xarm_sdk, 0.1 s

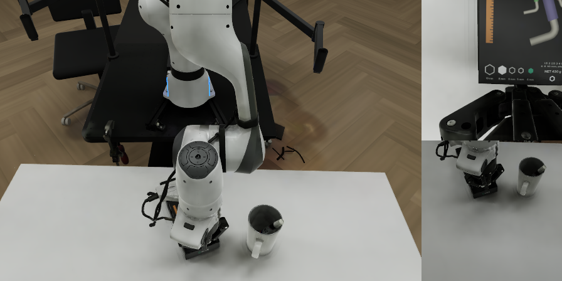R 555 46 64, -1 1 -100, -37 93 1, 0. Camera 913 56 827, -68 1 -73, 2 100 0
arm.set_servo_cartesian([555.3, 45.6, 63.6, 179.3, -0.3, -158.3])
arm.set_gripper_position(0)

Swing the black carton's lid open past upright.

arm.set_servo_cartesian([532.3, 37.2, 102.4, 180.1, -8.4, -159.4])
arm.set_gripper_position(2)
